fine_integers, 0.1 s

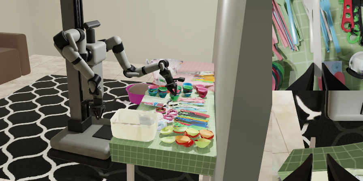R 168 -282 79, 0 -1 -100, 1 100 -1, 21. L 533 235 97, 41 -3 -91, -8 -100 0, 11. Camera 910 -1657 821, -32 88 -34, 94 34 0
16758,-28189,7861,207,31398,-117,2099,53296,23492,9684,30529,-1264,6647,1106

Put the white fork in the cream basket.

16779,-28193,7864,209,31387,-114,2085,52883,18733,11600,29555,-3289,8135,571
